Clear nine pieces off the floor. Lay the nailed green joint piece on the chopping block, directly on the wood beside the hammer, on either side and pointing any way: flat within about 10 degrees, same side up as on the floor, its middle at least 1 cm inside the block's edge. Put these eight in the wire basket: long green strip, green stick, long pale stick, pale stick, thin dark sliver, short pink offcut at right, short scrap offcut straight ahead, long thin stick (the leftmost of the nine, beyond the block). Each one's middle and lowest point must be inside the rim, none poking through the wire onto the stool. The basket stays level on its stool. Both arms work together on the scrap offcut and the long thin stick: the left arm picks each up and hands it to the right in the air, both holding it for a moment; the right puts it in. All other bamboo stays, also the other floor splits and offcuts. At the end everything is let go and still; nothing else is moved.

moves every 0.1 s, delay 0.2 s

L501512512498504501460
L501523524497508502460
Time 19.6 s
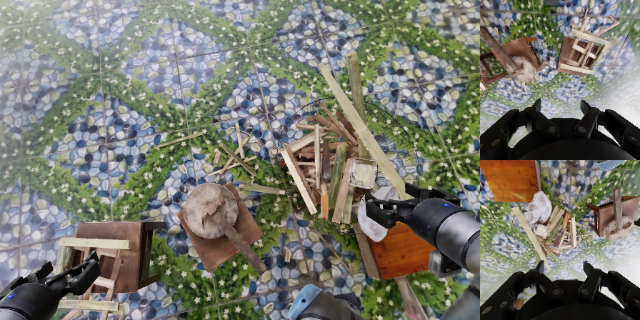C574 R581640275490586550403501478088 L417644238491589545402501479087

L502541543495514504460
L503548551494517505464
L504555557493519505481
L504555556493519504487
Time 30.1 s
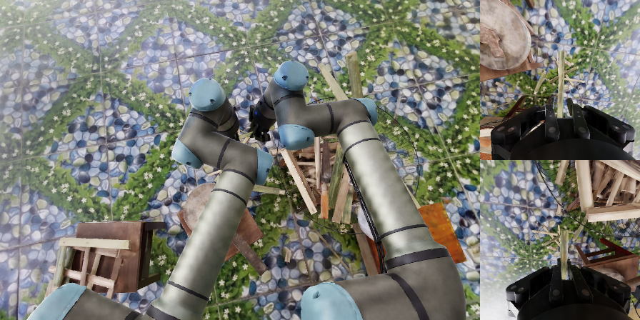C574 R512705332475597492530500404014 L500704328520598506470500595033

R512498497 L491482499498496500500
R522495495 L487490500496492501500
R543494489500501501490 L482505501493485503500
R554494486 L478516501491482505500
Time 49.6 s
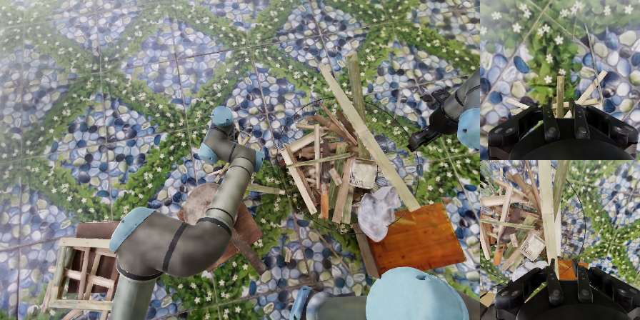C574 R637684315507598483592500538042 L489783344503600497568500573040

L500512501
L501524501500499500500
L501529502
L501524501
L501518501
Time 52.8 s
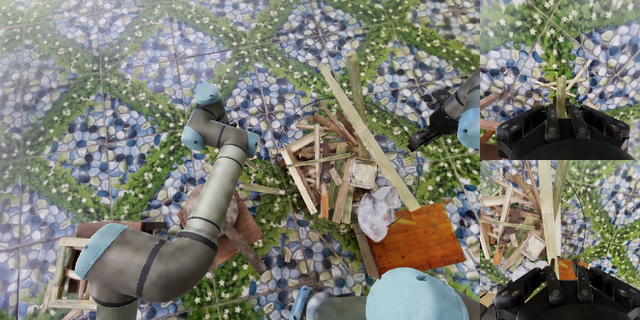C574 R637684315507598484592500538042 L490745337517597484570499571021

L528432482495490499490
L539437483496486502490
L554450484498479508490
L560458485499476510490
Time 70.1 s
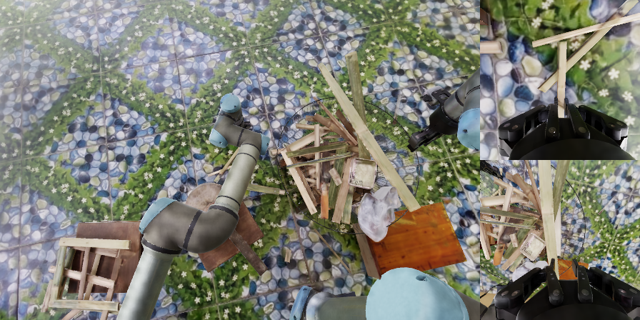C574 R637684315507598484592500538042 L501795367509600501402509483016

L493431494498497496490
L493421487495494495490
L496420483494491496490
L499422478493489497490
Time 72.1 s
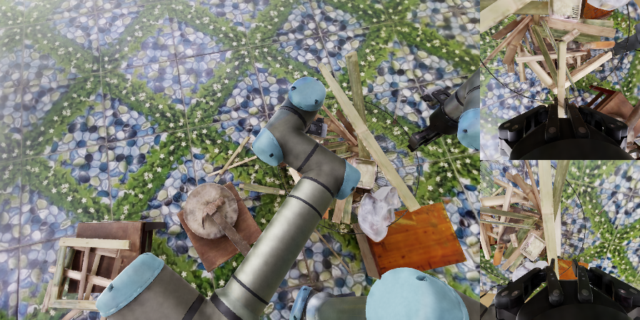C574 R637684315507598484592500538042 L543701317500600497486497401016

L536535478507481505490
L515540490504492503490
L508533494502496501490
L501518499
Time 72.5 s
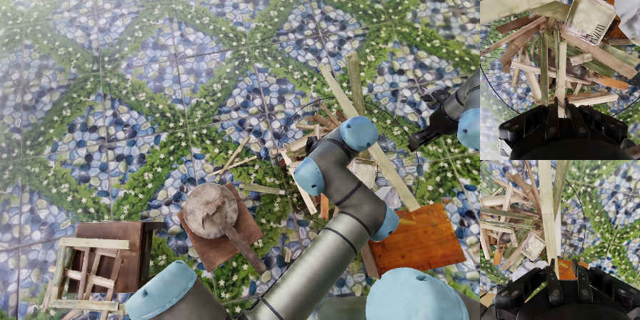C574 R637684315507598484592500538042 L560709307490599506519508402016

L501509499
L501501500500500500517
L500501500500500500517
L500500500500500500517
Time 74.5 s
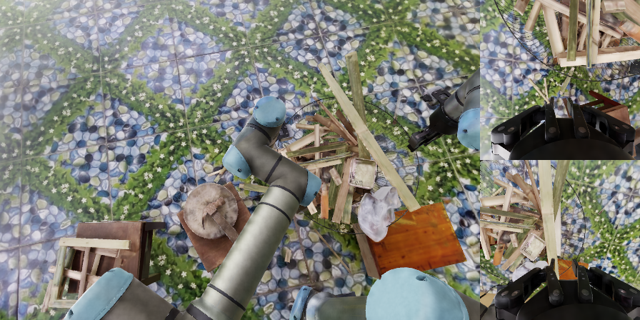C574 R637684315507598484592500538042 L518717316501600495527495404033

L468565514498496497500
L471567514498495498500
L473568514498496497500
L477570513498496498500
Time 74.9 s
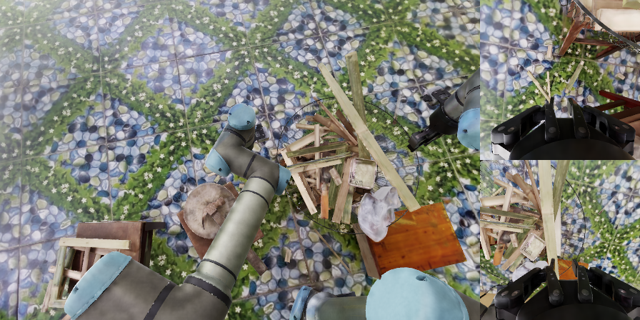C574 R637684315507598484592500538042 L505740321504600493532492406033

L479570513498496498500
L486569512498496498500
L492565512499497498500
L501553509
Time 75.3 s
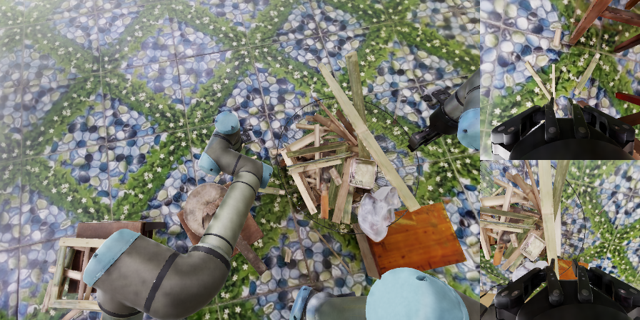C574 R637684315507598484592500538042 L497765326507599491537489408033

L505542507499499500500
L505521504
L503510501
L501499500
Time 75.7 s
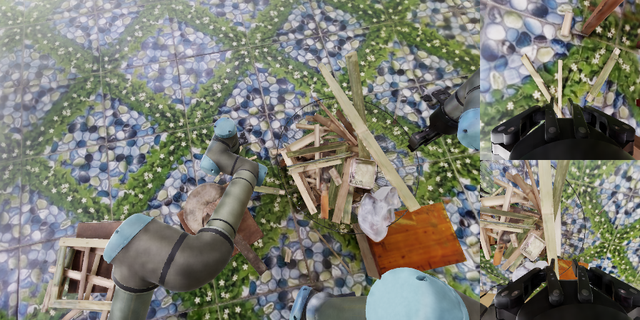C574 R637684315507598484592500538042 L497783329509599490539487409033

hold
L508509501501499499500
L514519502
L517525502
L514523502
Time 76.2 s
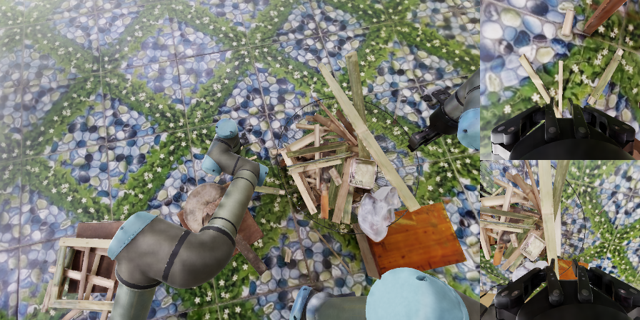C574 R637684315507598484592500538042 L499786329509599490540487409033

L510517502
L508513502
L505507501
L503503500
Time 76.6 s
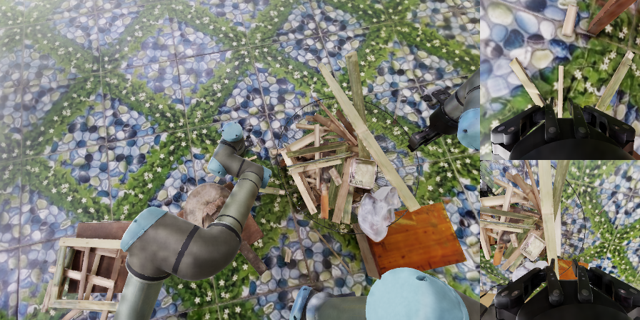C574 R637684315507598484592500538042 L503793330510599490540487409033

L501501500500500500468
L500500500500500500468
L500500500500500500470
L500500500500500500487
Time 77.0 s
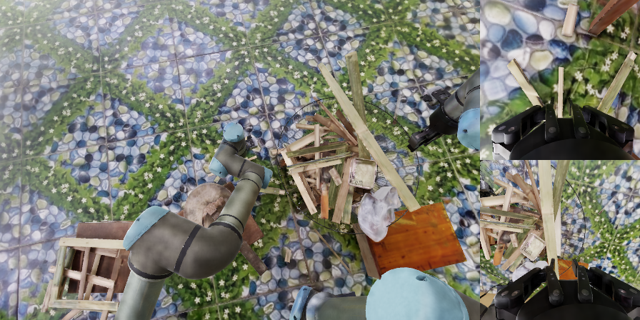C574 R637684315507598484592500538042 L504795330510599490540487409022

L500500500500500500490
L500500500500500500490
L500500500500500500490
hold
L494489499
L487479498
L481455498500499500490
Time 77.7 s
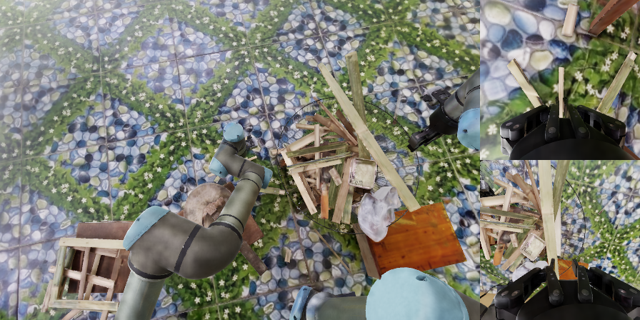C574 R637684315507598484592500538042 L504794330510599490540487409011

L480440499501498499490
L488426502502497498490
L495424504503497496490
L504423506504496496490
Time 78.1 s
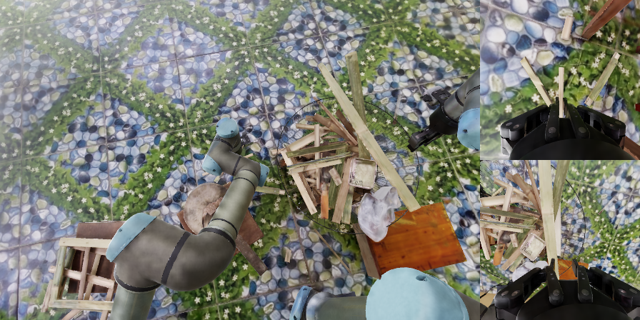C574 R637684315507598484592500538042 L499779329510599491541487410011

L506424506504496496490
L512424507504496496490
L516424507504496495490
L521425507504496495490
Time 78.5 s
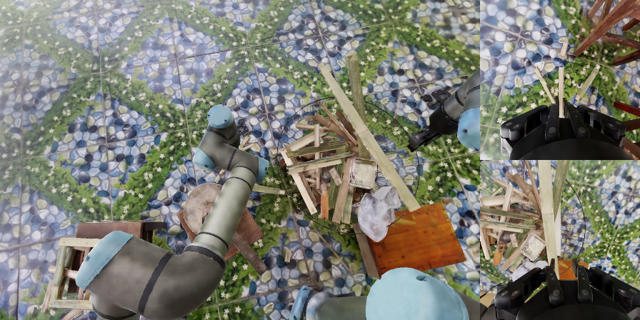C574 R637684315507598484592500538042 L499752331515599495545489411011

L524425506504497496490
L531428504504498497490
L536431502504499497490
L548441497503501499490
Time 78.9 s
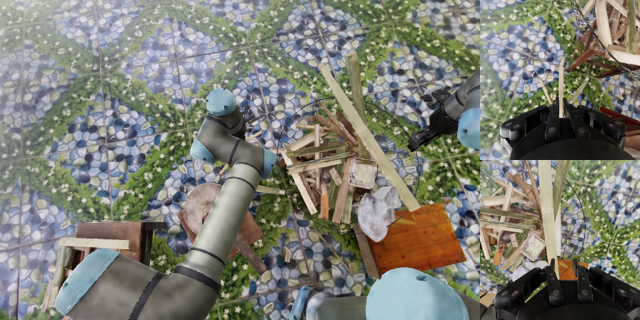C574 R637684315507598484592500538042 L507726333520598501548491413011

L556450493503504501490
L566464488502506503490
L568472486502508504490
L572483484501508505490
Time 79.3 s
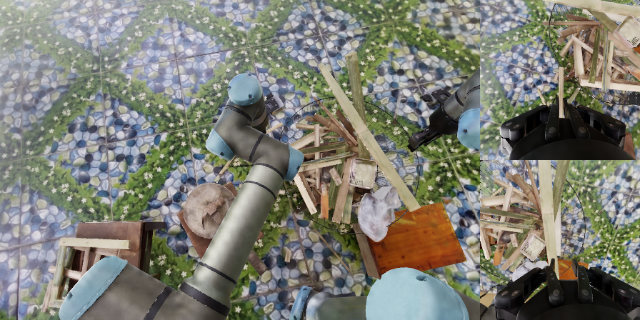C574 R637684315507598484592500538042 L525706332521598504546494411011

L572491483500509506490
L573498483499509506490
L573502483499510506490
L571511483498510507490
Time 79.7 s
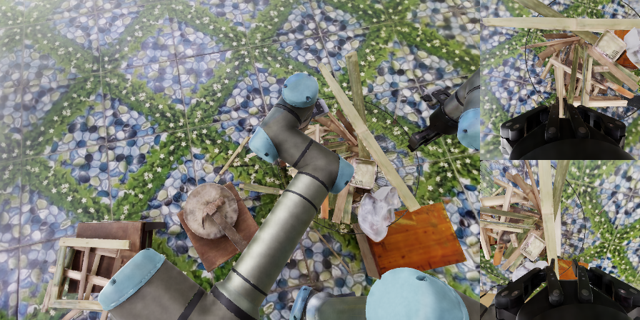C574 R637684315507598484592500538042 L551700326515599503537497407011

L570517484498510507490
L554529489497507506490
L539536494497505505490
L517536498498502503490
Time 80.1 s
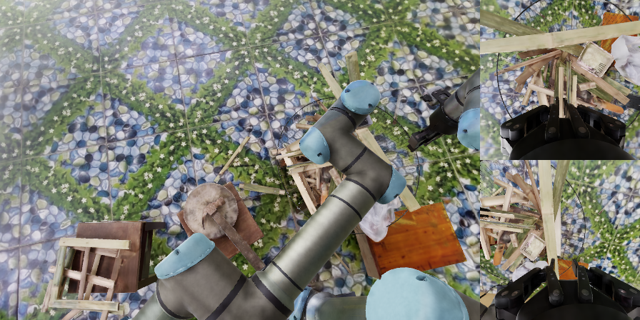C574 R637684315507598484592500538042 L576703321507600499525497403011

L509530500
L501517500
L501504501
L499501500500500501518
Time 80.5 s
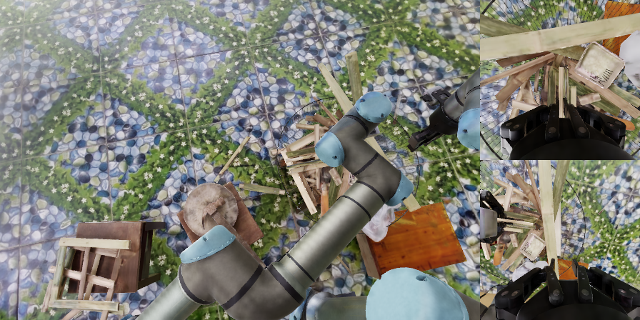C574 R637684315507598484592500538042 L583715320504600496522496403011

L500500500500500500518
L500500500500500500518
L500500500500500500506
L499497500
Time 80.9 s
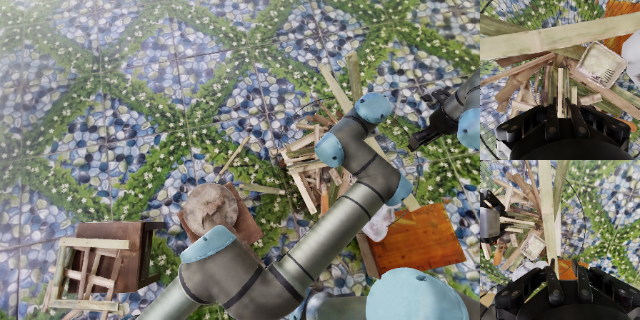C574 R637684315507598484592500538042 L583716320503600496522496403025

L500498500
hold
hold
hold
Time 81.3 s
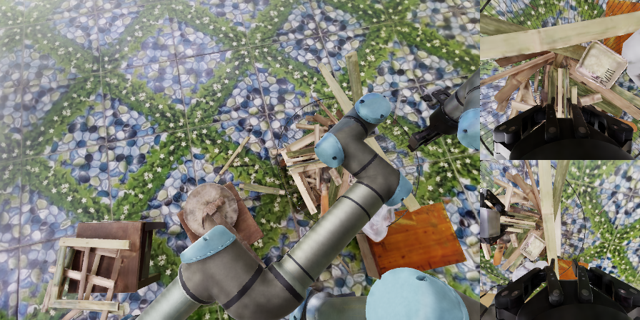C574 R637684315507598484592500538042 L583716320503600497522496403028

hold
L496484500
L493468500501499499500
L470458502501496498509
L450459505502493497509
L430474507500491498508
L426483509500490499500
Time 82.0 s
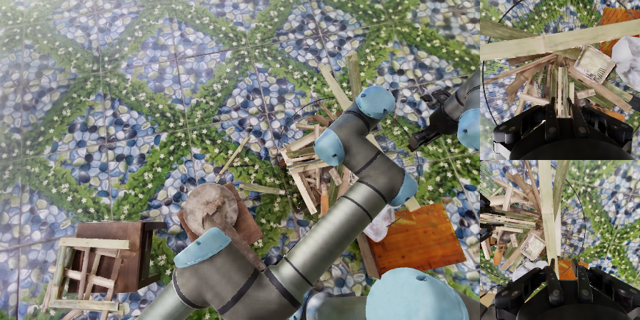C574 R637684315507598484592500538042 L578706320505600498525497403033

L423499511499489500500
L423503511499488500500
L424514511498488500500
L425519511498488500500
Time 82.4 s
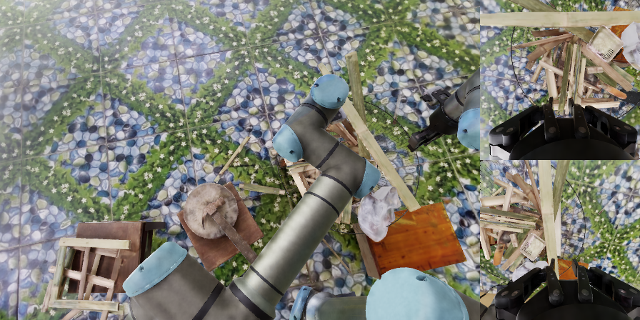C574 R637684315507598484592500538042 L551700323506600498537496407037

L431533511499487501500
L437542510499486502500
L446554508499486502500
L451559508500486502500
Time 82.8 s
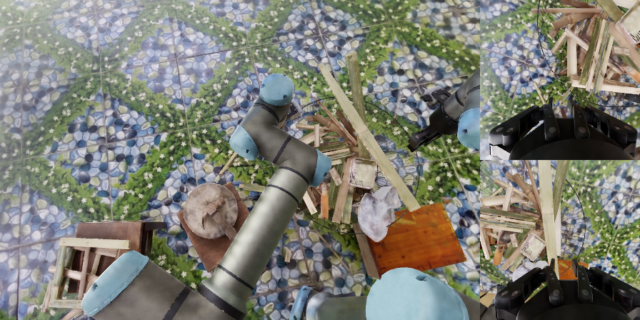C574 R637684315507598484592500538042 L526709327506600498551495414037

L458568506500487502500
L461571506500487503500
L466574506499487503500
L469574506500487503500
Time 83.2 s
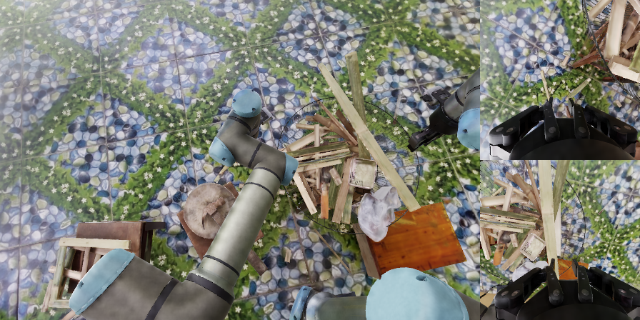C574 R637684315507598484592500538042 L509730330504600499565496424037

L473576507500488502500
L475576507500489502500
L480575509500490502500
L485573509500492502500
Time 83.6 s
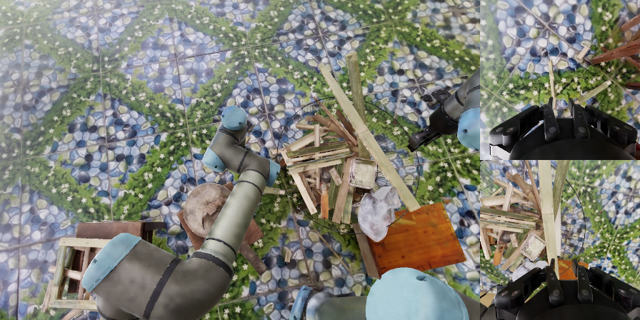C574 R637684315507598484592500538042 L498756332502600500576498435037

L492560509500495501500
L497548508500497500500
L499526505
L499513501
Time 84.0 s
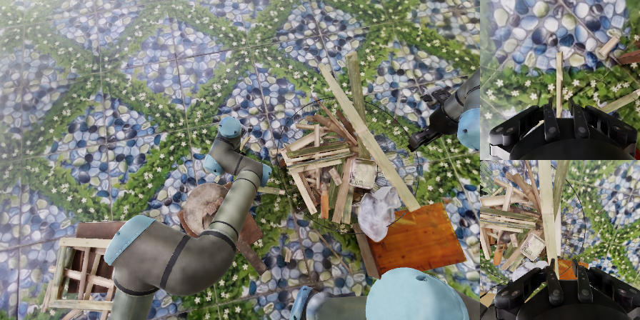C574 R637684315507598484592500538042 L494779336500600500582500442037

L498502500
L498502499
L498502499
L498502499
L499502499
L499502499
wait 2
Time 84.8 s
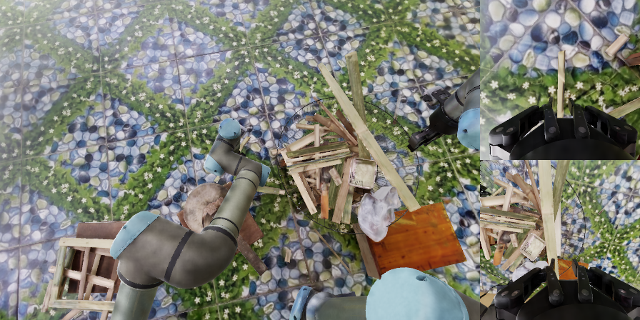C574 R637684315507598484592500538042 L494784336500600500582500443037

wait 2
L503511503
L506523507
L507527509
L507523508
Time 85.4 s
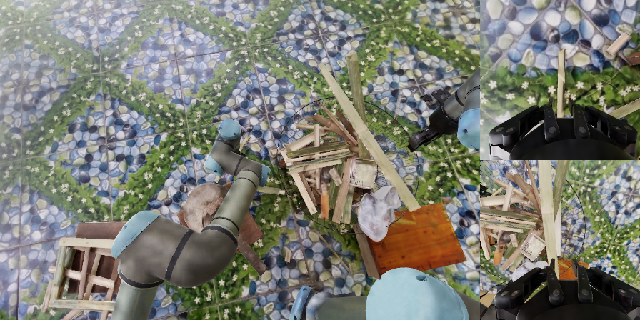C574 R637684315507598484592500538042 L494786337500600500582500443037

L505516506
L505513505
L503506503
L502503501
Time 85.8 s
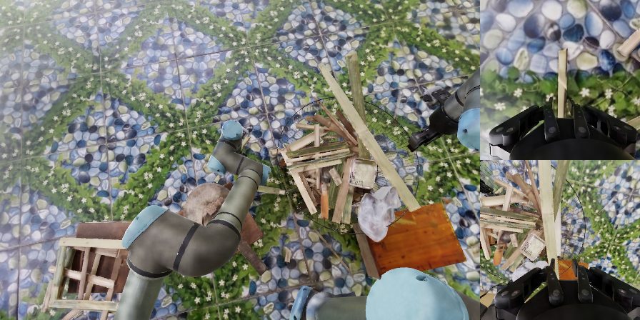C574 R637684315507598484592500538042 L496794339500600500582500443037

L502499501
L502499501
hold
hold
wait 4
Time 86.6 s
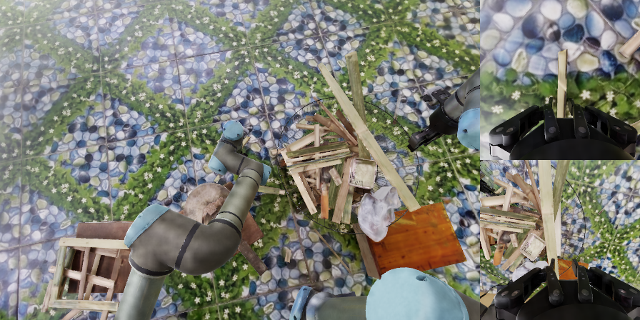C574 R637684315507598484592500538042 L496796340500600500582500443037

L500500500500500501463
L500500500500500501463
L500500500500500501465
L499500500500500500481
L500500500500500500481
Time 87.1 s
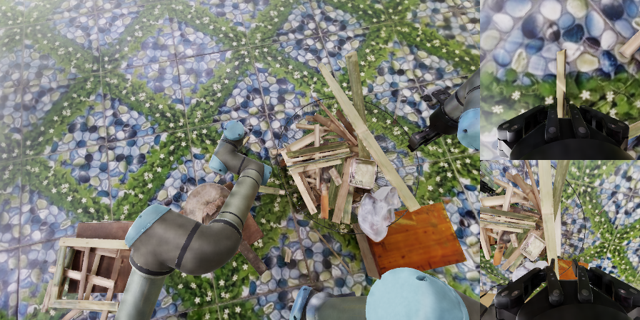C574 R637684315507598484592500538042 L496796340499600500582500443019

L500500500500500500481
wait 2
L497487496
L494475493
L494450489501500498490
L495434489502501497490
L503422491503502496490
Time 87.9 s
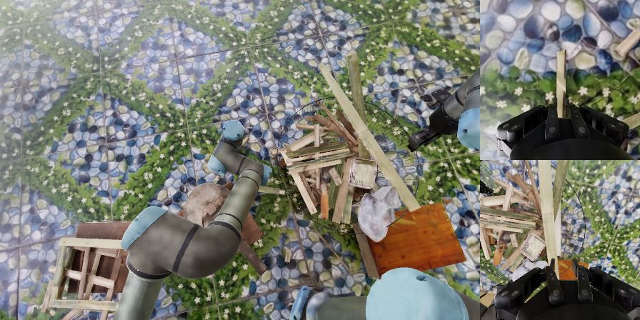C574 R637684315507598484592500538042 L495791338500600500582500443019

L509421495503502496490
L518422499504503496490
L522422500504503496490
L526423502504504497490
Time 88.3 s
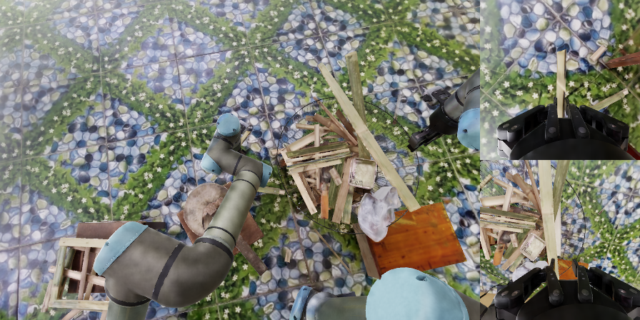C574 R637684315507598484592500538042 L497764335504600503581498441019

L528424502504504497490
L532425502505506497490
L535426501505506497490
L540429500504508498490
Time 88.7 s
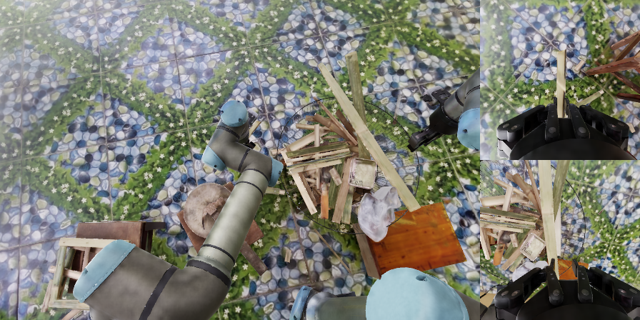C574 R637684315507598484592500538042 L506738336508599507578498438019

L545432499504509499490
L554442494503512501490
L561450490502514502490
L569464484500517504490
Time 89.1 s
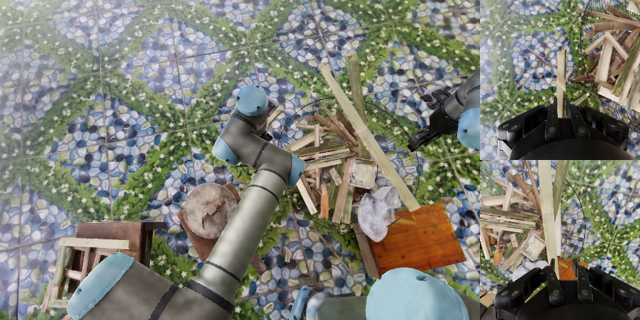C574 R637684315507598484592500538042 L520714336511599511571500430019

L571475482499519505490
L574487479498520506490
L575492479498520506490
L575505479496520507490
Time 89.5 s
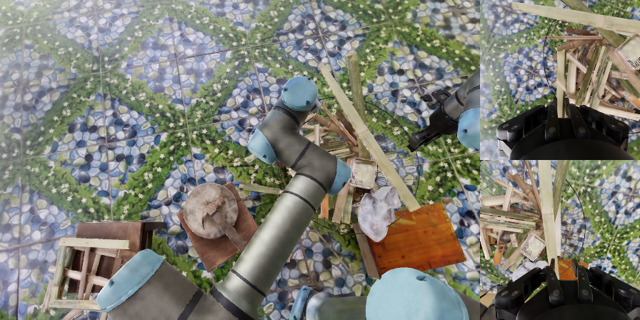C574 R637684315507598484592500538042 L545701331508599509555503416019

L573512481495520507490
L557527486495515506490
L542536491495511505490
L520538497497505503490
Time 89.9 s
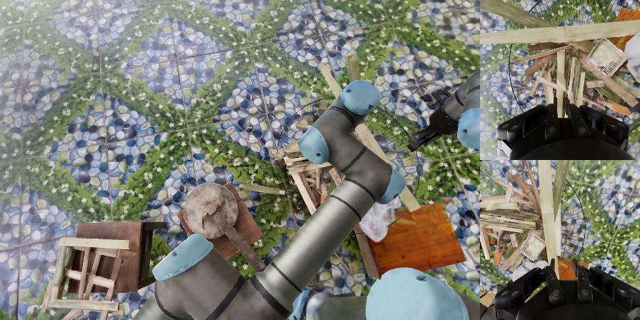C574 R637684315507598484592500538042 L571703324502600503532502405019

L511532499498503502490
L501518499
L501505500
L500501499500500500517
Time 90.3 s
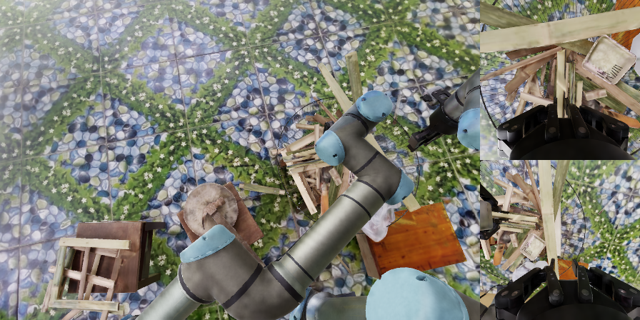C574 R637684315507598484592500538042 L579715322498600499526500403019

L501500499500500500517
L500500499500500500517
L501497500500500500507
hold
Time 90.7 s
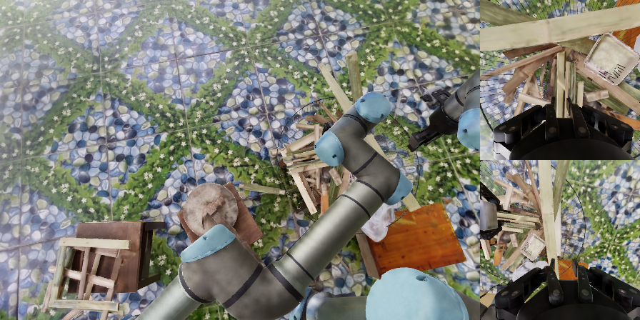C574 R637684315507598484592500538042 L579716322498600499526500403032

hold
L500502500
hold
hold
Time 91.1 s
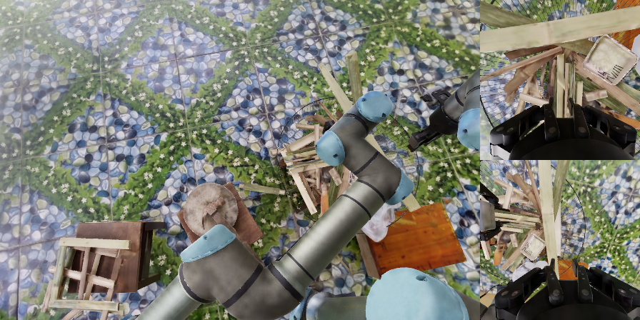C574 R637684315507598484592500538042 L579715322498600499526500403036

hold
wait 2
L496484500501500499500
L492468501501500497500
L467460508501502493510
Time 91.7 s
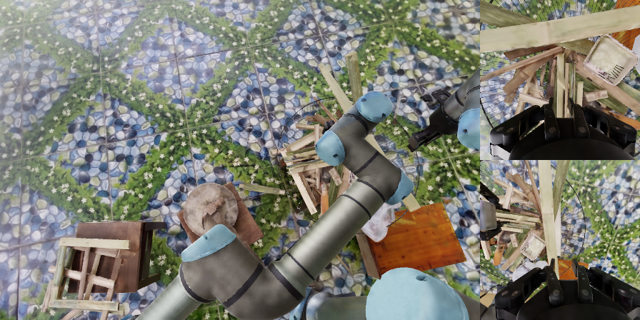C574 R637684315507598484592500538042 L579715322498600499526500403036

L446464516500504489510
L428478523500505487510
L427488525499505486500
L426501527499505486500
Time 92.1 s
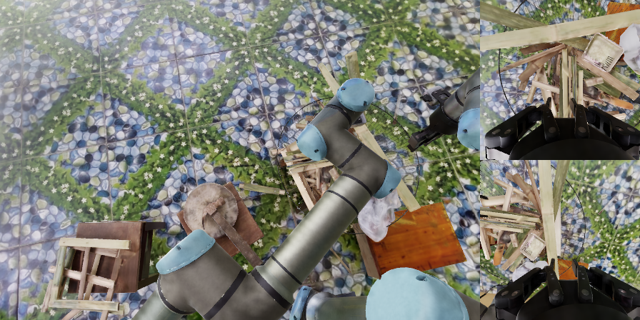C574 R637684315507598484592500538042 L567704326507600500523498403046

L427506527499506485500
L432521527500505485500
L437532525500505484500
L455552520501504485500
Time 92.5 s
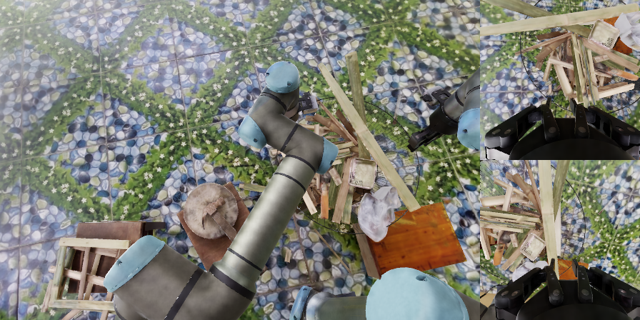C574 R637684315507598484592500538042 L541705335524597497515493401046

L469565516502503485500
L487578509502502487500
L494578507502501488500
L504579504502501490500
